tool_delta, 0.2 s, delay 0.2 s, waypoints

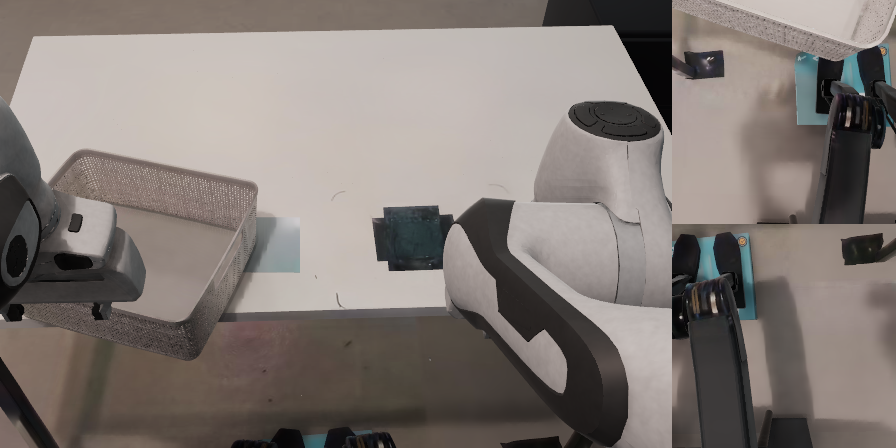R 211 639 434, -2 100 -1, 100 2 -2, 78. L -294 621 445, 0 100 5, 100 0 2, 78. Camera 948, 0 74 67, 100 0 0

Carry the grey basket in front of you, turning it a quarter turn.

R556433515 L529481520499502475500
